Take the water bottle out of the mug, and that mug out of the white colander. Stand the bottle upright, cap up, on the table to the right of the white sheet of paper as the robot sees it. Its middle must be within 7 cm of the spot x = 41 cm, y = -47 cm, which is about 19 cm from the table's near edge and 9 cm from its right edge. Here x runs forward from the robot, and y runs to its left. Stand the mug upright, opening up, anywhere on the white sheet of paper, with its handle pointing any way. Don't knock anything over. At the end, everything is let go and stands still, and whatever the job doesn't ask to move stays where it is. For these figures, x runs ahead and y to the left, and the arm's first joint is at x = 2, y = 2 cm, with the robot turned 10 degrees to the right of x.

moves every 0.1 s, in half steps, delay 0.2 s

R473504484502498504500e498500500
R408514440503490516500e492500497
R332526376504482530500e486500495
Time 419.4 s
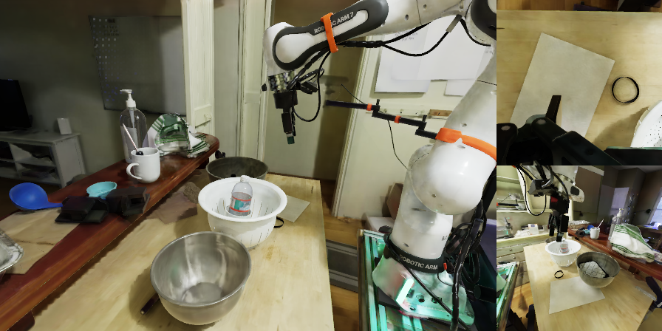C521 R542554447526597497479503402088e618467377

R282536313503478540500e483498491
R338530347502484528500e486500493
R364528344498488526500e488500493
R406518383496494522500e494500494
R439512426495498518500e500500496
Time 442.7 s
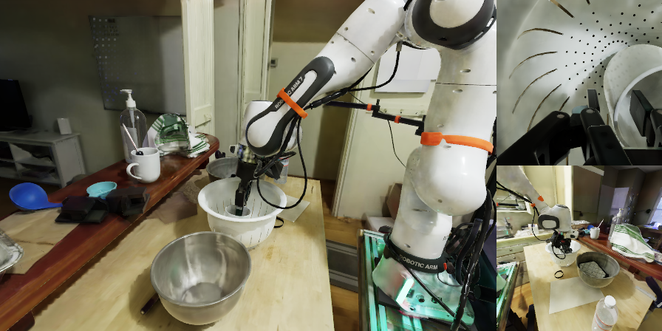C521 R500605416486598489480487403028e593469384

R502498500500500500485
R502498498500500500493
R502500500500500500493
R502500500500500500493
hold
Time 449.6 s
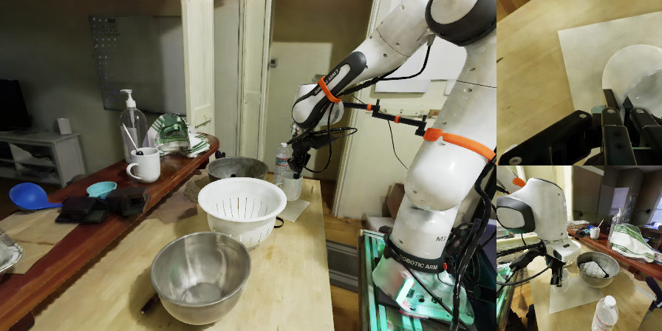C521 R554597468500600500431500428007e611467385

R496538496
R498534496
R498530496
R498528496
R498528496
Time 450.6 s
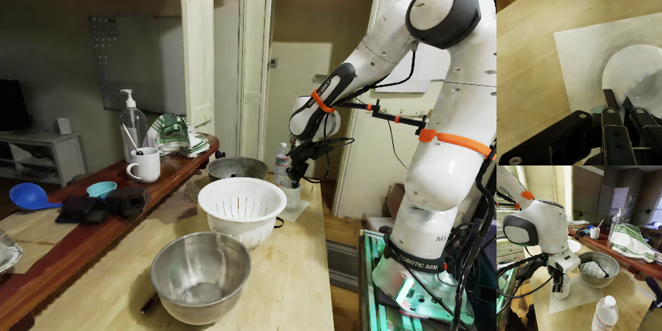C521 R554606468500600500431500428007e605468390

R498512496
R498510496
R498510496
R498510496
R498510496
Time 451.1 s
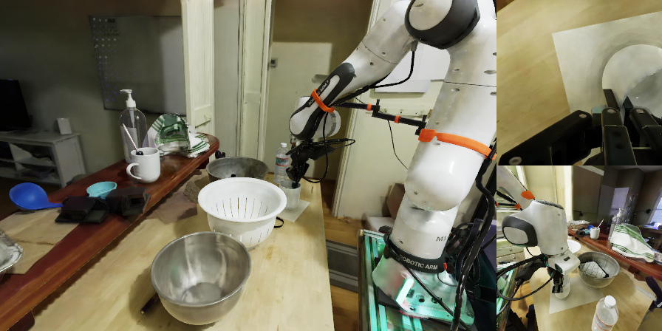C521 R554606468498600499430498428007e605468390

R498506496498500498540
R498500496498500498540
R498500496498500498540
R500496498500500500540
R502454500500500500540
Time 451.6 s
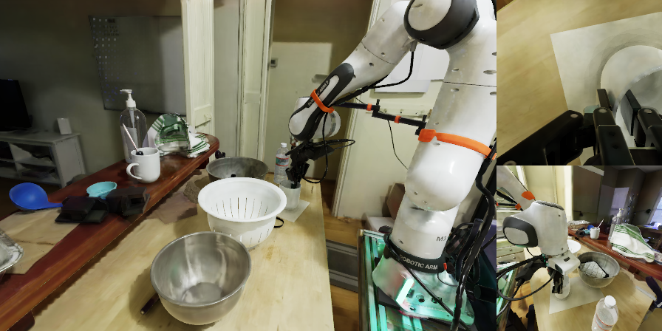C521 R553606468499600499430498428021e605468390

R502416502500500500540
R502378500500500500540
R506350498500500498537
R510378495500502496528
R517418493500504496520
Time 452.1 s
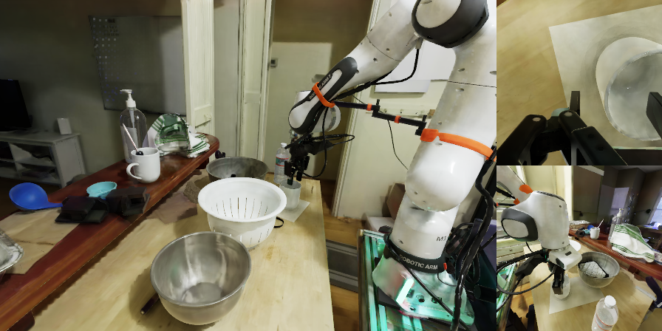C521 R552599469497600498431497428063e608468388

R521458493500504494512
R520482495501504492500
R522490498501504490500
R522490498501504490500
R518490499501504492500
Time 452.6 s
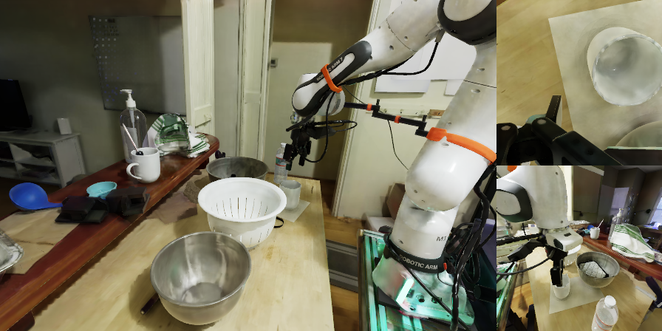C521 R551587468495600498431495428088e614467382

R512488501
R506488502
R502492502
R500496502
hold
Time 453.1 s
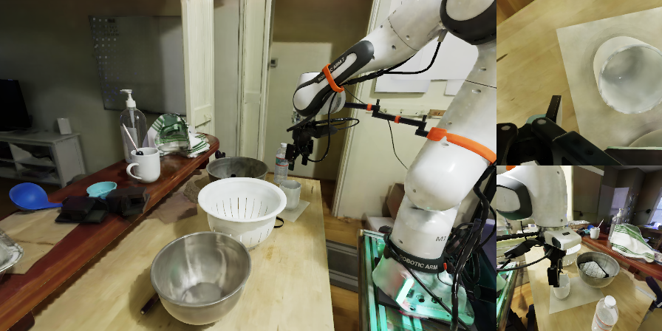C521 R554586468499600498430498429088e615467381

hold
hold
hold
hold
hold
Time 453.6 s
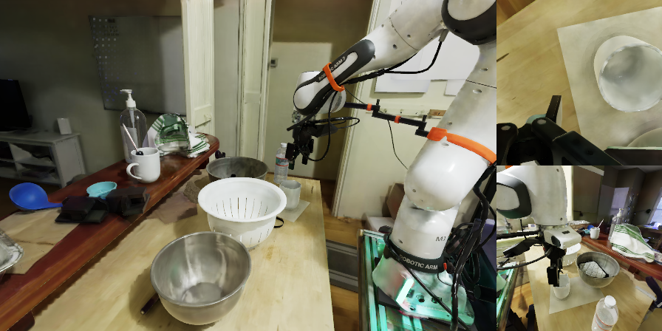C521 R554586468499600499430498429088e615467380

hold
hold
hold
hold
hold
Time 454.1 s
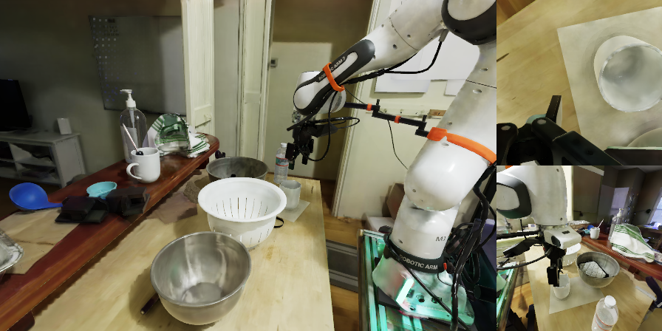C521 R554586468499600499430498429088e615467380

hold
hold
hold
hold
hold
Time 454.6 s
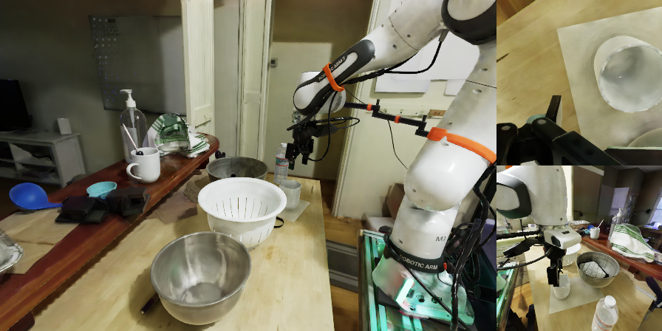C521 R554586468499600499430498429088e615467380

done
